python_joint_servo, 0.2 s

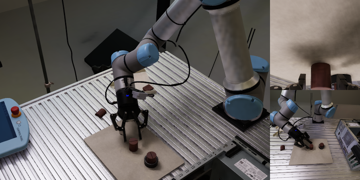R joints 31 -70 125 -108 -45 -138, 451 -119 43, 39 74 -55, -88 47 0, 46. Camera 931 535 891, -47 -63 -62, -80 60 0
arm.servo_j([0.548, -1.215, 2.175, -1.879, -0.779, -2.414])
arm.gripper.move(0.046)

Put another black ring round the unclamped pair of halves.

arm.servo_j([0.492, -1.306, 2.149, -1.775, -0.826, -2.425])
arm.gripper.move(0.066)
